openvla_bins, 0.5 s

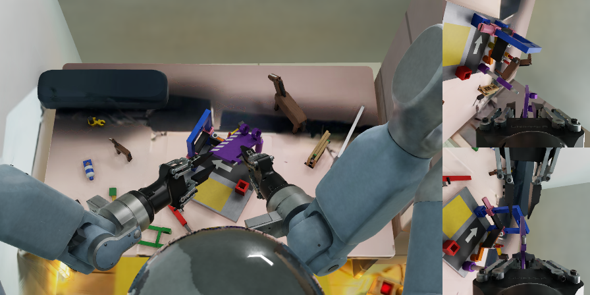R 44 5 1118, -36 -49 79, -14 -81 -57, 7. L -22 27 1112, 68 -45 58, -17 -87 -47, 28. Camera 1215, 0 -43 -90

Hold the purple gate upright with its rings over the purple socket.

128 127 128 128 128 128 0 146 118 150 64 142 119 77
